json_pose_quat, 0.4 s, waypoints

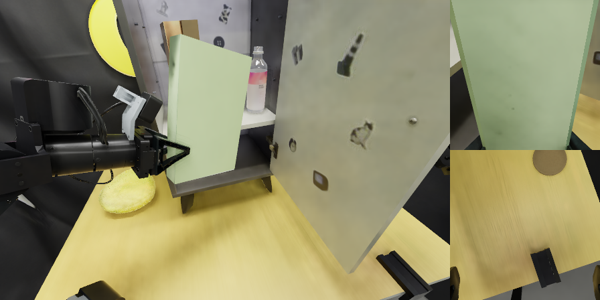R 269 -348 314, 47 2 -88, 3 -100 -1, 98. L 220 159 383, 67 -66 -34, -68 -73 9, 40. Camera -77 15 581, 82 13 -56, 13 -99 -5
{"right": {"position": [0.269, -0.348, 0.314], "rotation": [0.007, -0.971, -0.016, -0.240], "gripper": 0.098}, "left": {"position": [0.220, 0.159, 0.383], "rotation": [0.244, 0.771, -0.273, 0.521], "gripper": 0.040}}

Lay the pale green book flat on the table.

{"right": {"position": [0.268, -0.348, 0.314]}, "left": {"position": [0.227, 0.158, 0.432], "rotation": [0.239, 0.711, -0.273, 0.602], "gripper": 0.000}}
